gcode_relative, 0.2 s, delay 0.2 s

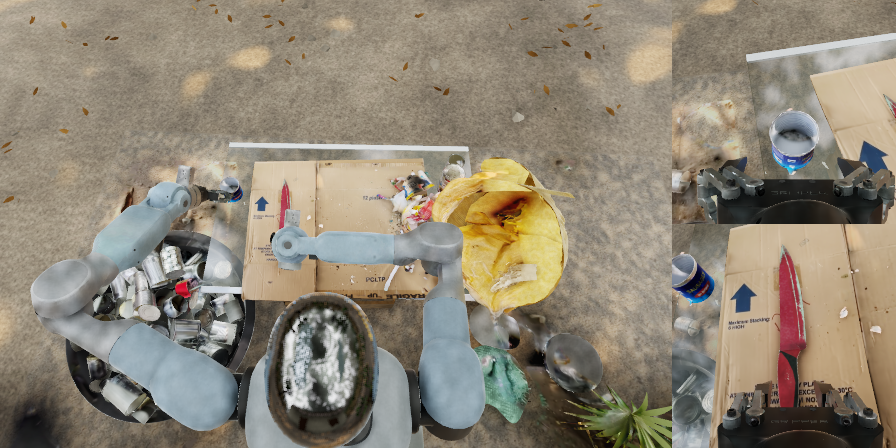R 475 171 540, 43 22 -88, 0 -97 -24, 46. L 642 402 552, 57 -13 -81, -23 -97 0, 98. Camera -26 -28 1692, 43 3 -90, 2 -100 -2

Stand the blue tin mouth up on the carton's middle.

T1 G91 G1 X-0.3 Y-0.4 Z-0.5 A0.0 B0.0 C0.0 S46.4
T2 G91 G1 X3.0 Y-1.9 Z0.9 A0.1 B0.3 C-0.5 S98.5
